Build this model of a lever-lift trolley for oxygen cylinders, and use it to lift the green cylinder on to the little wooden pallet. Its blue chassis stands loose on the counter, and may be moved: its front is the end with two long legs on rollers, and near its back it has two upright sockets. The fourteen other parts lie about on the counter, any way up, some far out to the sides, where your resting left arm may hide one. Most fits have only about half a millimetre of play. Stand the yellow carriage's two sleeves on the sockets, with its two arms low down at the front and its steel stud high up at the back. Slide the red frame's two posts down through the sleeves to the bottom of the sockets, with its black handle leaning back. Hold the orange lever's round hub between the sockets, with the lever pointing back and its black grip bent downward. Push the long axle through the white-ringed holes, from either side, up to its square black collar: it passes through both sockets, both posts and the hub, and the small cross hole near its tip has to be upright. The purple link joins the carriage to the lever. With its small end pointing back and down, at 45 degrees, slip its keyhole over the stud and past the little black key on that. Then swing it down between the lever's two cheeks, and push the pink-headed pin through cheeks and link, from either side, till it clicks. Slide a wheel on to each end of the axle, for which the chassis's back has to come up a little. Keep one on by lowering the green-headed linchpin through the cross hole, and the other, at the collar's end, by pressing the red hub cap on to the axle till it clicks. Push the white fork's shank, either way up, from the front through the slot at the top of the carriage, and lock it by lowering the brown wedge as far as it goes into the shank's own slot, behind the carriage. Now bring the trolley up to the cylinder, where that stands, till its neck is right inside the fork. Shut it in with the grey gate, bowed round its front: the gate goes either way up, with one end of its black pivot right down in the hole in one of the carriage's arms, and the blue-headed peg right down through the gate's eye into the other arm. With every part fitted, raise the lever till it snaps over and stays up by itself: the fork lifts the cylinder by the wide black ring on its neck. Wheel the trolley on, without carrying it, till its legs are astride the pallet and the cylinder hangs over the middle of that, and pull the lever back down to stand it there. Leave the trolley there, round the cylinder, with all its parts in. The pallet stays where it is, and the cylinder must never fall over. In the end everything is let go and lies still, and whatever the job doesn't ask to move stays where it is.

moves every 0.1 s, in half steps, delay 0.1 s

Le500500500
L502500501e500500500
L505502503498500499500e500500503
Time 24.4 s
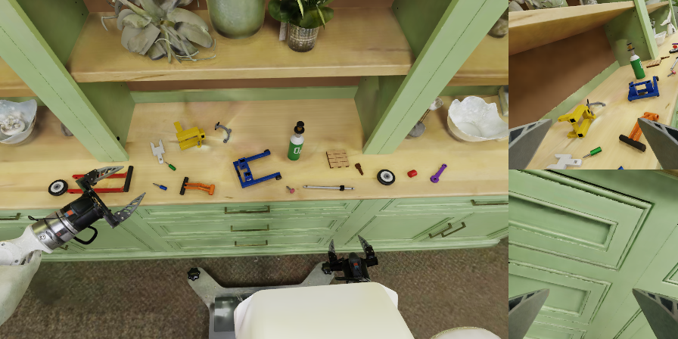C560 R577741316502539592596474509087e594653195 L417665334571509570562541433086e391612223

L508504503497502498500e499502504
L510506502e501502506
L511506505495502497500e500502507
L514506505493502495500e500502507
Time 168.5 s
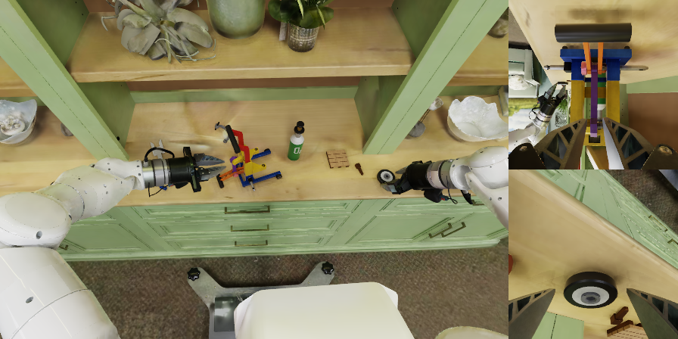C560 R605701356469586540420499439075e630611250 L475679355590530531467501594016e412602276

R499510504
R499510504
R497512505
R497512505
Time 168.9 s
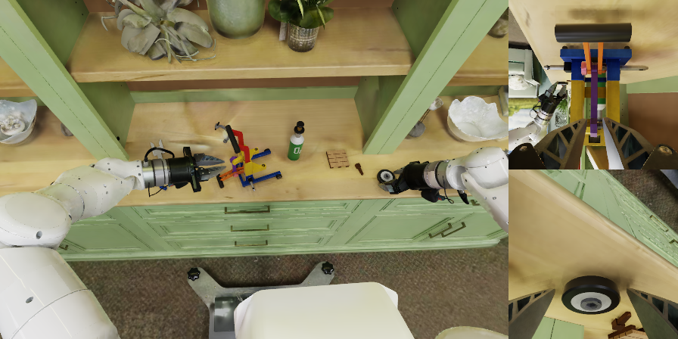C560 R604702357469586540420499439075e630612251 L475679355590530531467501594016e412602276

R499508502
R502504501498500499460
R503502500498500499460
R500500500500500500460
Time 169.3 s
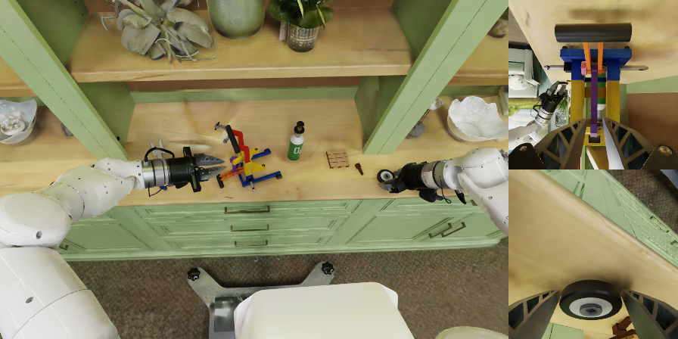C560 R604704357469587539421499439056e629613252 L475679355590530531467501594016e412602276

R500500500500500500460
R500500500500500500460
R500500500500500500460
hold
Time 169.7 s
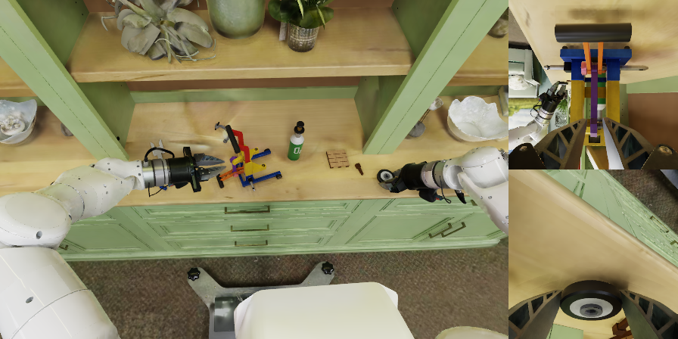C560 R604704357469587539421499439056e629613252 L475679355590530531467501594016e411601276

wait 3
R499474502 L489470495505502503508
R497448500502498501490 L479440492508502506508
R483446507508490506490 L469426495511502505505
R470462508510486510490 L470430491511502505500
R465474505509484511490 L472436488510502507500
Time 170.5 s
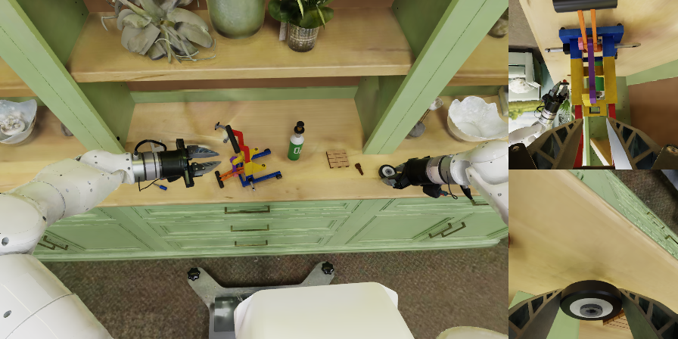C560 R601696358465585540423499436056e630611251 L472668354590531531469494595023e408594271

R468478504512484511490 L474432489513502506500
R471484507512486511490 L476430488514504508500
R470490501509486511490 L478432487513504506500
R463488504511482512490 L491434484519504508500
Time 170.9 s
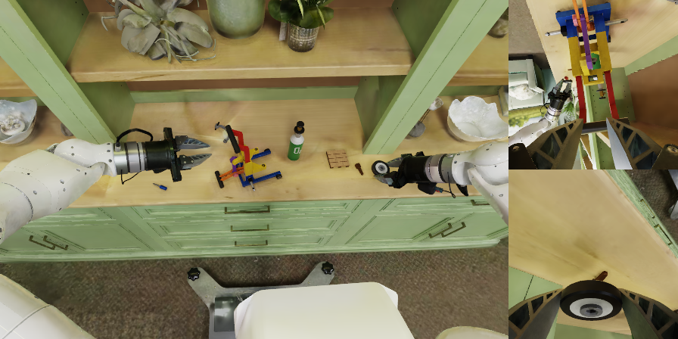C560 R594692359454578542432499427056e630611251 L467654352589532532472484595023e404585264

R457488506512480514490 L504436476525506513500
R472494505509488508490 L508454481519504508500
R471494504509486511490 L527472482520506509500
R458488505514480515490 L547490474526508516500
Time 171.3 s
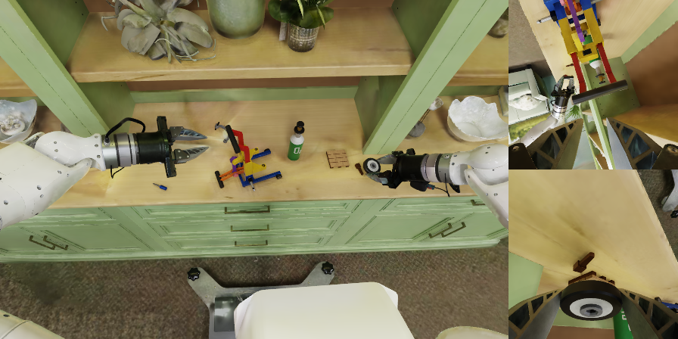C560 R586689360440569541443500418056e629614253 L469643349587534534478466591023e401578255

R452490506516478516490 L564488467529510515500
R454490507515478517490 L567494466530510513500
R474496506508488510490 L539500479517506507500e493502483
R474494509509488508490 L539500479516506509500e491504484
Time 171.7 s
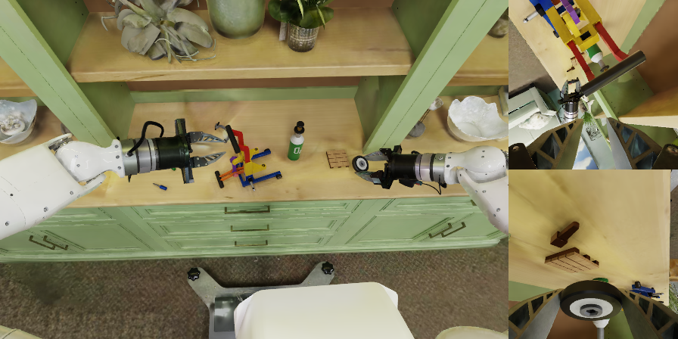C560 R577687360429559538455502411056e626619257 L480642344586536536487449585023e401575252

R460486509515480513490 L554494479526506511500
R450486509515478517490 L572488470532512513500
R454488510515478517490 L568490472531510515500
R476490510510488510490 L568490476531510515500
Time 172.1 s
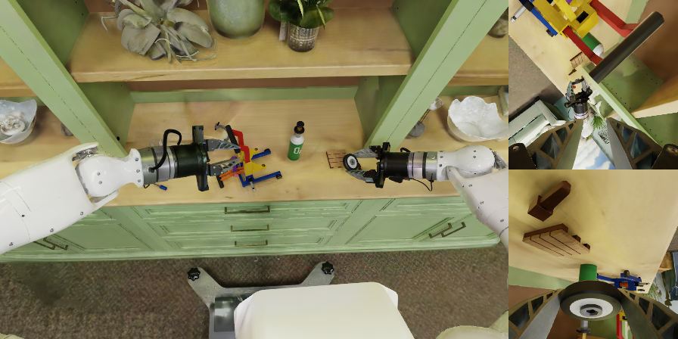C560 R567685361417547530470508405056e622624263 L492643340584538539498431572023e400574250

R496496509 L569490478531512515500
R504496505 L567492484530512513500
R500496503 L568496486530512513500
R500496503 L569498492530510516500
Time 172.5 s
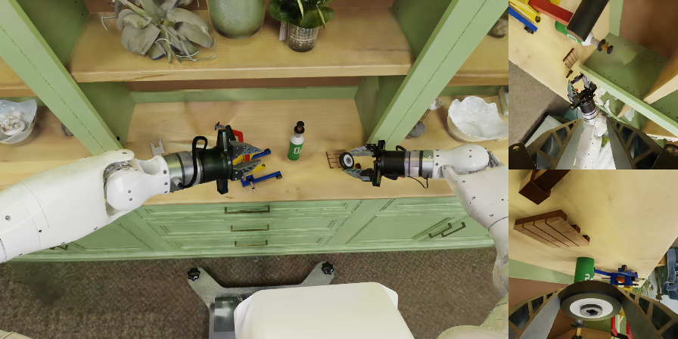C560 R566685362416545530471508405056e619626265 L503641338582538542509418556023e402572252

R500496503 L569496495530510516500e537470541
R500498503 L569496495529512515500e544466545
L568500496530512516500
L570500498530512516500
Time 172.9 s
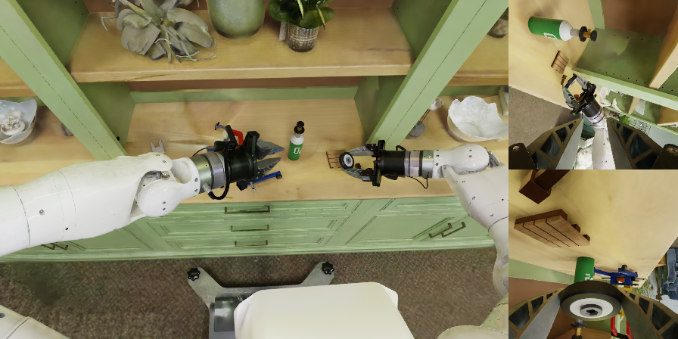C560 R566685362416545530471509405056e619626265 L517640339580537547523408533023e411566261

L573500497529512515500
L574500498530512516500e578460549
L576502497530512516500e592454547
L568520501529512518500
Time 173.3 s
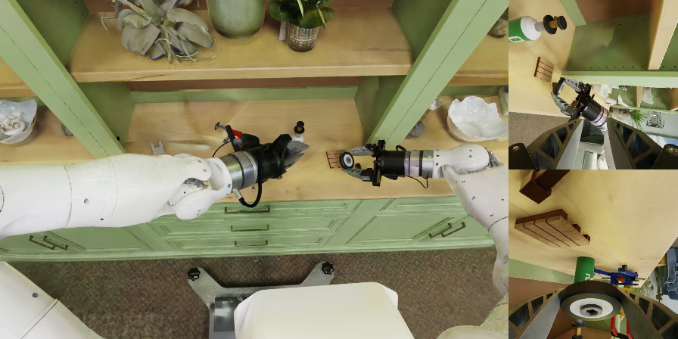C560 R567685362416545530471509405056e619626265 L532639340580535549535407509023e423562271

L564534506529510518500
L556548510526508516500e600496553
L548558509521510512500e609500549
L528566512517508514500
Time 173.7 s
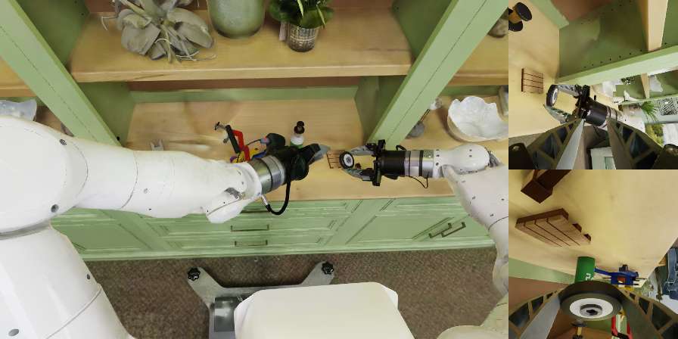C560 R567685362416545530471509405056e619626265 L544646342580532551544411488023e441561280

L522570513512504511500
L524570514511502508500e580534536
L524574514510504507500e589534533
L524576514507504507500
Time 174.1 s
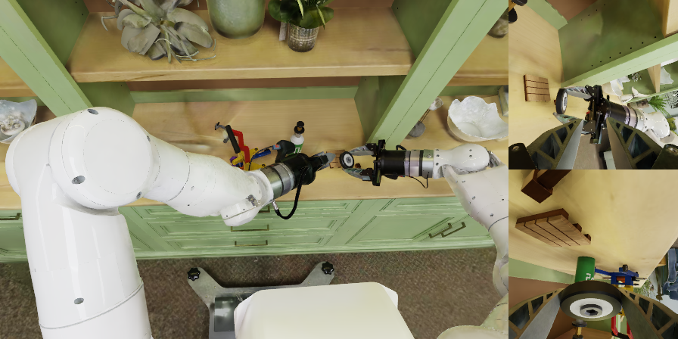C560 R567685362416545530471509405056e619626265 L550659346579531552547415479023e455566288

L521572519504500505500
L519562515e552544519
L512546511500500503500e549528510
L510540507
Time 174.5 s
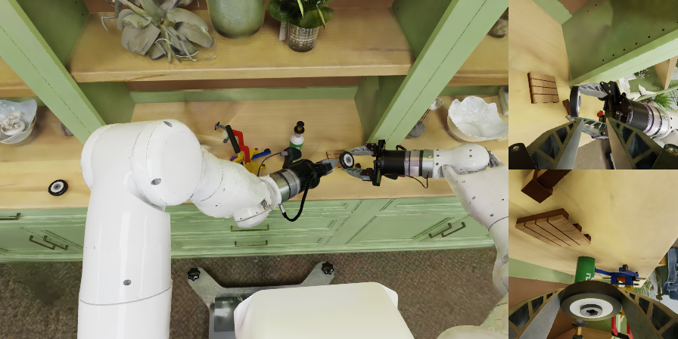C560 R567685362416545530471509405056e619626265 L554670349579531553549416477023e466575292

L507534507
L504532508
L501526508
L500522507
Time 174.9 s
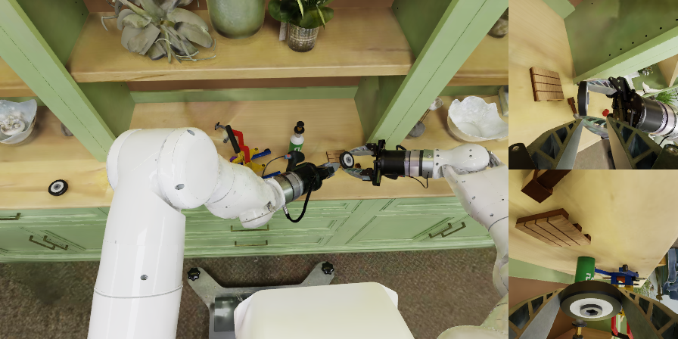C560 R567685362416545530471509405056e619626265 L557675350579532552549416477023e470579293

L499520504e516512501
L499520504e516512501
L500518503
L499518504
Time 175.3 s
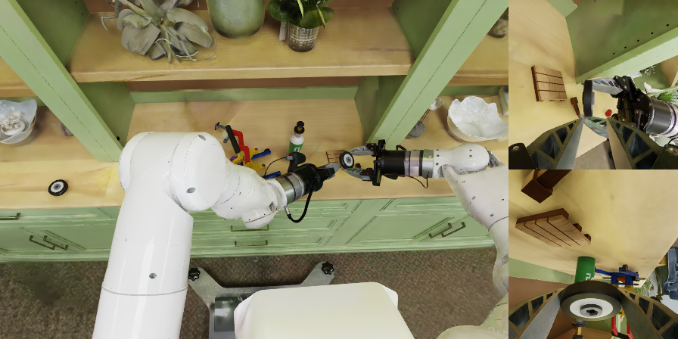C560 R567685362416545530471509405056e619626265 L558677351579532553549416477023e472581294

L497516505
L495510504
L494506501
L494506501
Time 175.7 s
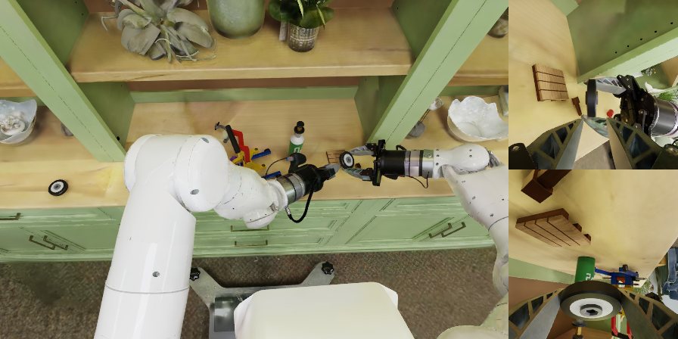C560 R567685362416545530471509405056e619626265 L558679351579532553549416477023e472583294

L494506501
L494506501
L493506503
L493506503
L494504501
L496504499
L494504501
L494504501
L494504501
L496504499
L496504499
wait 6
L512506511
L523510519
L529508518
L520502507
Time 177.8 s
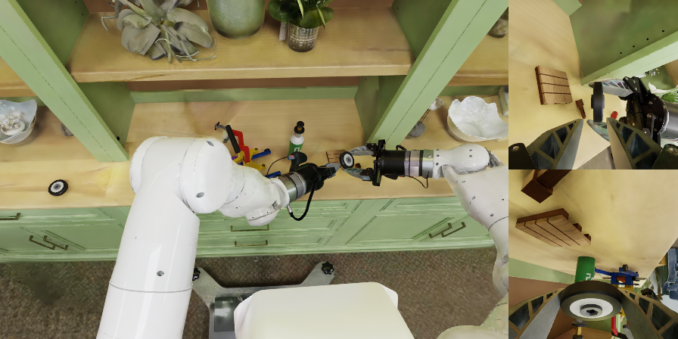C560 R567685362416545530471509405056e619626265 L560681354578533553551417477023e474585294

L519500504
L523500506
L523500506
L522500503
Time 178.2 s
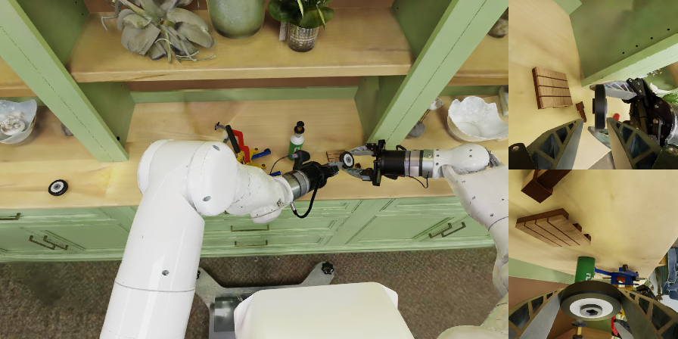C560 R567685362416545530471509405056e619626265 L562682356578533553551417477023e475587294

L517498500
L519498501e495512504
L519498504e495514504
L518496505
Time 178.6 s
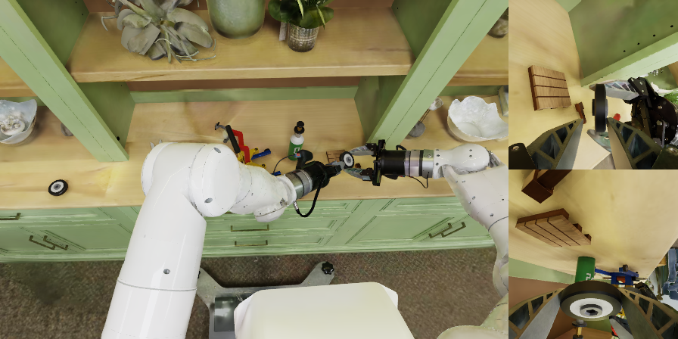C560 R567685362416545530471509405056e619626265 L564683357578533553551417477023e476589295

L513496502502500497477
L511496498502500497477
L504502498498500499489
L504500498498500499490
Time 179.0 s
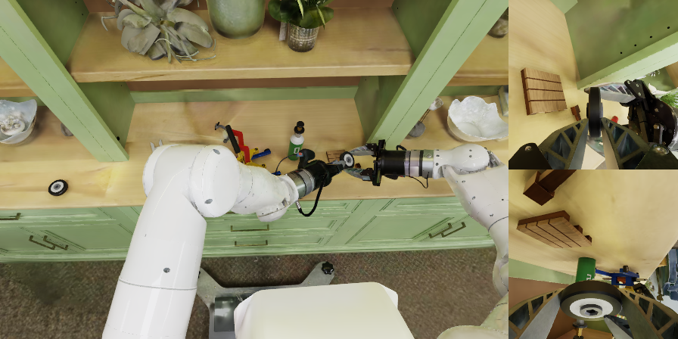C560 R567685362416546530470509405056e619626266 L565683357579531553550417476011e475590295

L504500498498500499490
L504500498
L504500498
L504500498
L504500498
L504500498
L504500498
L504500498
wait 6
R498498499500500500514
R498498499500500500511
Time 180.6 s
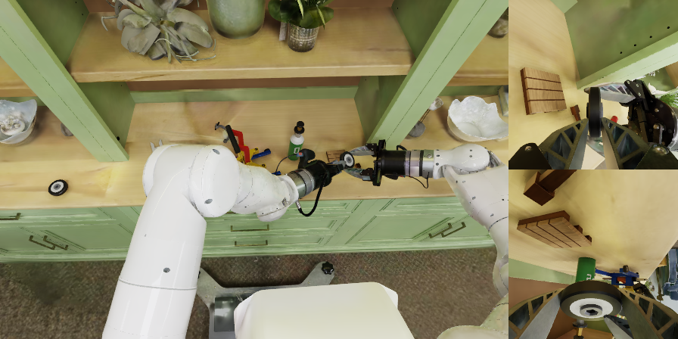C560 R567685362416545530470509405056e619626265 L566683357579531553549416476011e475590295

R499500502500500500508
R509512504 L506498499
R510512502 L504498498
R510512502 L503496500
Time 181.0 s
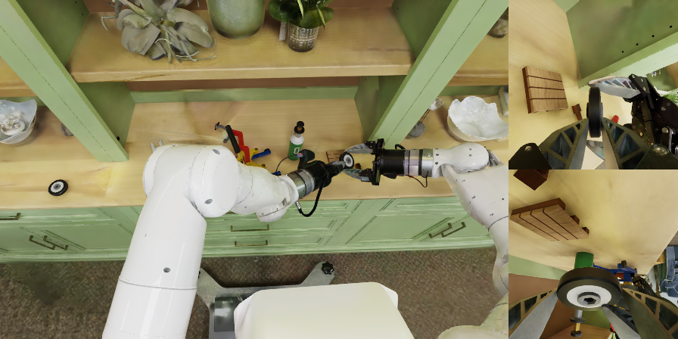C560 R565683362415544529472509405065e619625265 L565683357579532553550416477011e475590295

R528502498 L504496501
R542496493 L504496501
R539498496 L504496501
R533502498 L503496500
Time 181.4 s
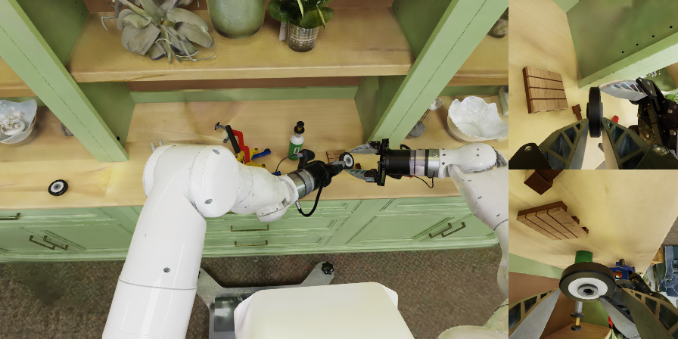C560 R569681360415544529471509405065e621624264 L565683357579532553550416477011e475590295

R529502496 L504496498
R534502497 L504498498
R530502499 L503496500
R526504498 L503496500
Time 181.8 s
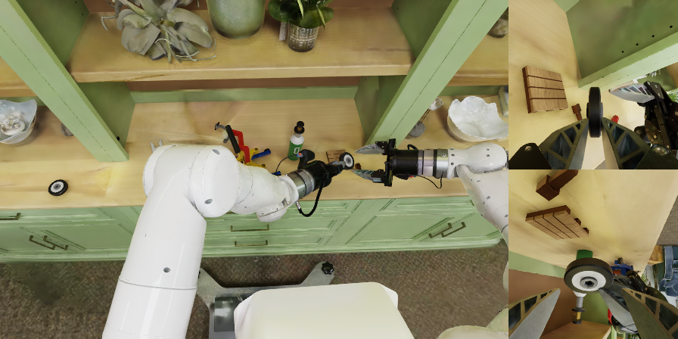C560 R572679359415544529472509404065e621623263 L565683357579532553550416477011e475590295

R523504499 L503496500
R523504499 L503496500
R523506499 L503496500
R522506500
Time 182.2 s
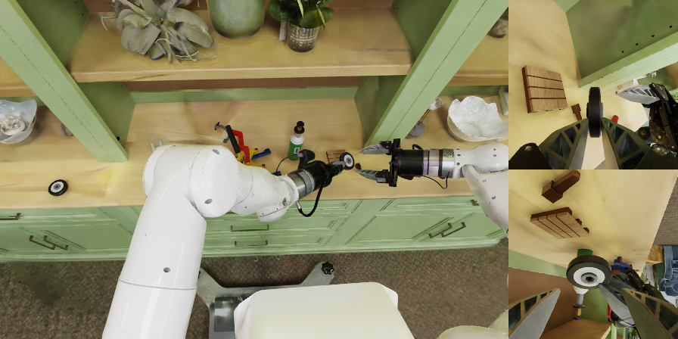C560 R575678358415544529472509404065e622622263 L566683357579532553549416477011e475590295

R518508503
R513510502
R512510504
R512510504
R512510504
R510510502
R510510502
R508510503
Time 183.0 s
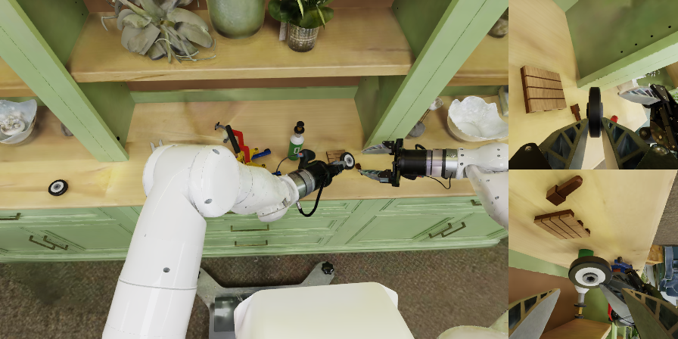C560 R576678358415544530471509405065e622622262 L566683357579532553549416477011e475590295

R506510502
R506510502
R508510503
R508510503
R507510500
R507508500
R507508500
R507510500
R507510500
R506510502
R506510502 L486492475
R507510500 L470484452
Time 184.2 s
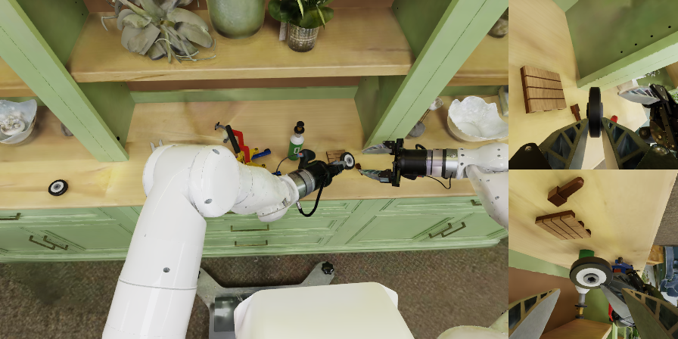C560 R576678358415544530471509405065e622622263 L565682355579531553549416476011e475589295

R507508500 L477492462
R507508500 L476490464
R507510500 L468484451
R506510502 L462482442
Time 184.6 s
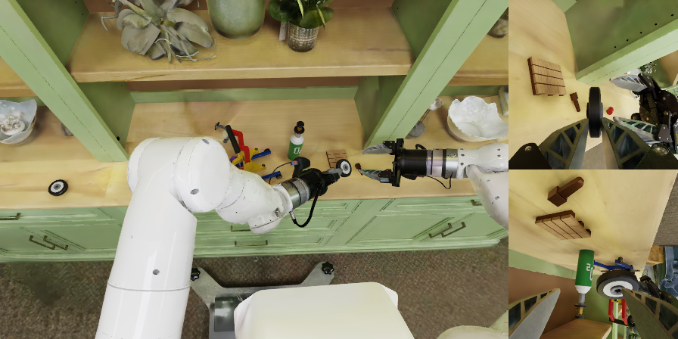C560 R576678358415544530471509405065e622622263 L559679346579531553549416476011e471583294

R506510502 L458484444496498502490
R507510500 L453486448493494503490e486458488
R507510500 L454488454493494503490e489464488
R492506501492510509461 L441502476485488507490
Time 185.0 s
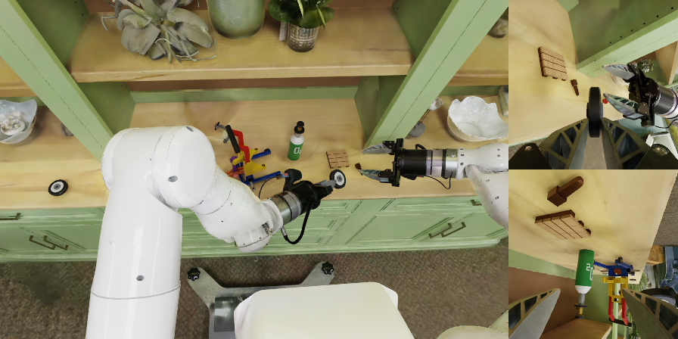C560 R576678358415544530471509405065e623622262 L552675335578533554550416480011e467575292

R477502501482518519461 L429510497476480510490
R472506498477518523475 L423506505474476509490
R475508497478518521494 L423500502474478509490
R488512496485510511500 L451500500484486506490e489464480
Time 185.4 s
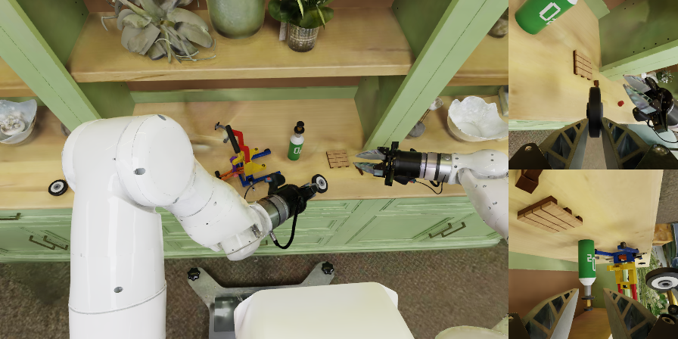C560 R570676359413534535459490409028e623623260 L538676334567548557556417504011e462567288

R489514495486508510500 L448496505488486506490e493464478
R487508501483514515500 L431502498482484509490
R487512498485512511500e507496490 L433498505485486507490
R488512496486510510500 L432494506485484504490
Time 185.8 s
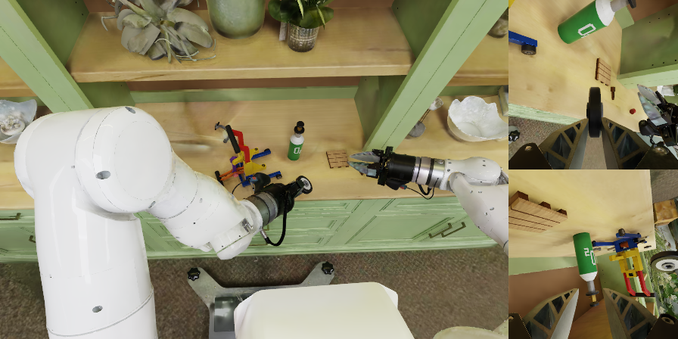C560 R567675359412528538455477413028e624624258 L528675334560556557558420517011e458558283

R487514498482512512500 L422496504481482506490
R487514498482512512500 L424492508483482507490
R486514495482512512500 L424492508484482506490
R485510497481512513500 L419494507483482503490e485466463
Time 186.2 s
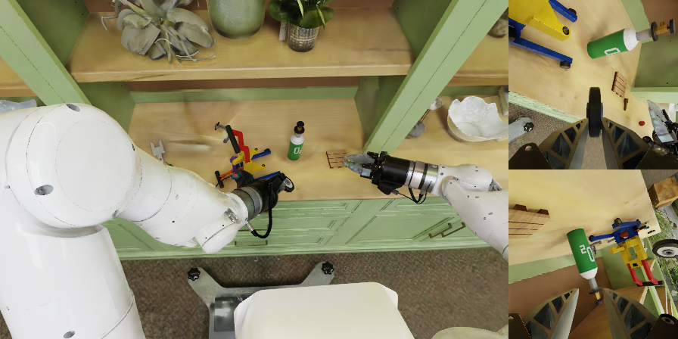C560 R563675359412524542452465420028e625624256 L516674334553564556558425532011e453552277

R485512497482510512500 L421494508483482503490e488470465
R486512500484512513500 L420496510482482505490
R484510499483514515500 L420496510480482501490
R485512497482512512500 L428496516484482501490
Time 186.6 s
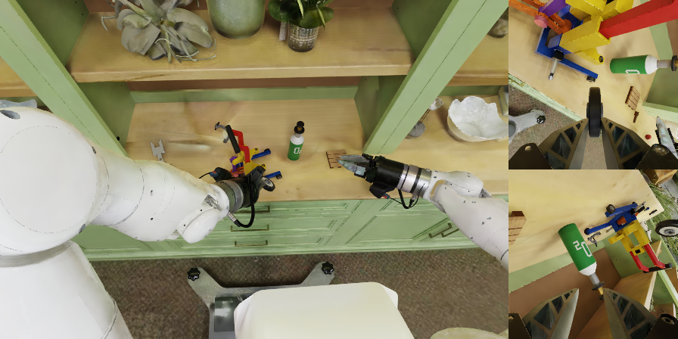C560 R559674359414517547451448430028e625625253 L501673334545573551553432550011e449546270

R485512497482510512500 L426498522484480501490
R481508499481512513500 L425502521480480501490
R484512499483510510500 L431502522484482501490
R483510496483510510500 L436506529484482501490
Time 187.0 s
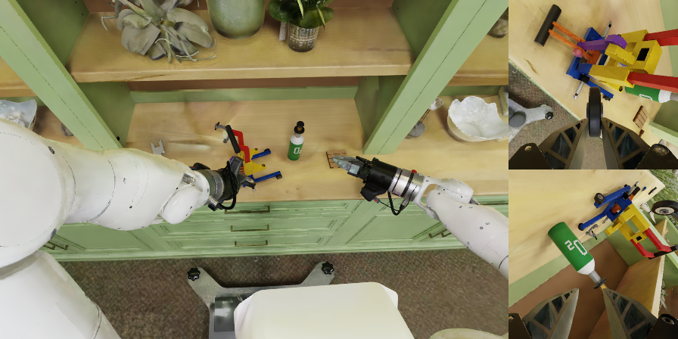C560 R555674360415514551452436439028e626625252 L490673337540579547547439563011e445545267

R483508500481512513500 L431512532482480502490
R481510496484510513500 L436510533484482501490
R482510497482510512500 L440514534484482501490
R480510498480512515500 L439518543481478503490e509518526
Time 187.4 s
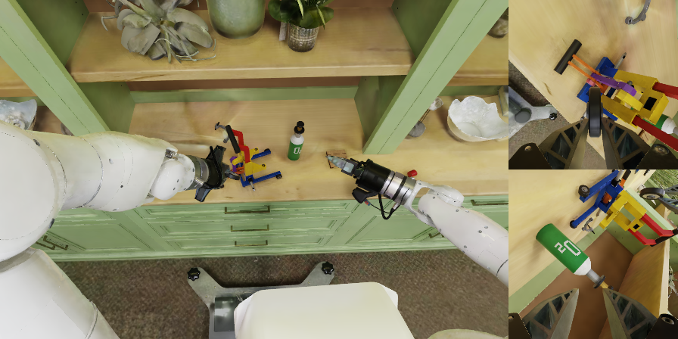C560 R551673360419511557457423453028e626625250 L477674344534585541538448577011e443547269

R482508497483510510500 L447516538483482503490e512516525
R481512496482510512500 L456514545483482503490
R478506500476514517500 L457518555478476504490
R483510496483508510500 L476510542486484502490
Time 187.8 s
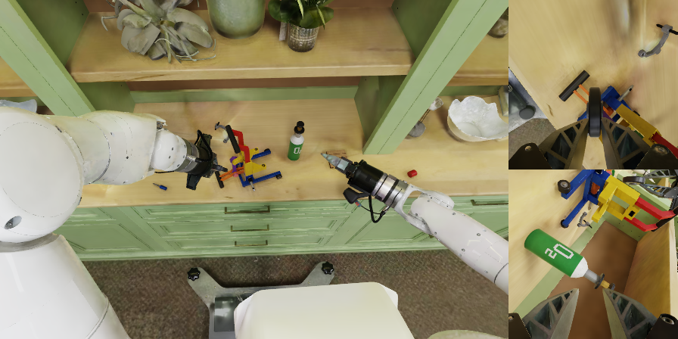C560 R547672361422509562462414466028e627625248 L469676352527590534527459587011e444550273

R480508493483508510500 L501506540488486496490
R480508501477514516500 L508508547479480492490
R469506495475512519500 L516500555478478487490
R471506497474512521500 L522496549481480482490
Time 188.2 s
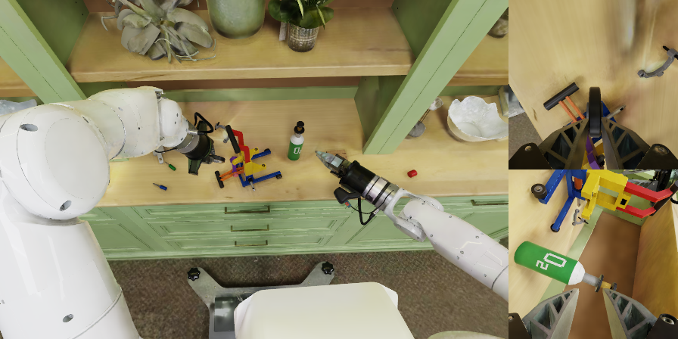C560 R542671361427509568473405484027e627626247 L469677362527593524511472595011e444559281

R471506497472514519500 L514500539486482475490
R469506495473514518500 L505504531488482472490
R467504494473512518500 L494512523490482469490
R469504495472512519500 L491516520493482468490
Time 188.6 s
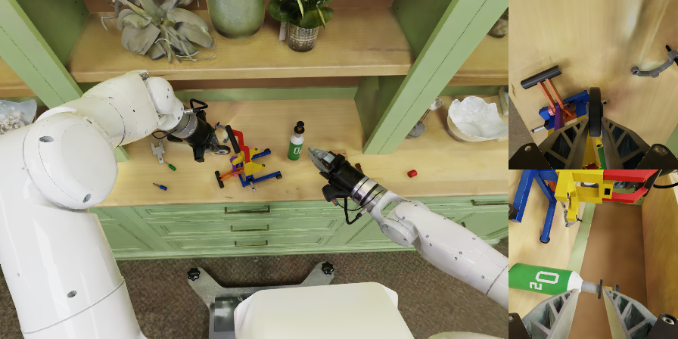C560 R537670362434512574488401505027e626627247 L471676369543588520494480598011e439570286

R471502497472512519500 L486526520493480471490
R469502495472512519500 L490530522493478471490
R469500495473512518500 L496534527491478472490
R469498495473510518500 L501536530489480473490
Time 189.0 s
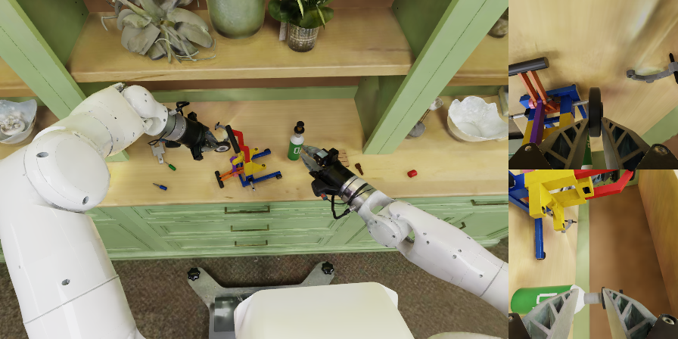C560 R531669362440517578505403525027e625630247 L469681374557579524476489596011e433583288

R469496495474510521500e488524499 L523536538489482473490
R472494498474512521500e486526500 L540538540489484473490
R472498495472512519500 L550544530493492485490
R471496497471510517500 L546550518
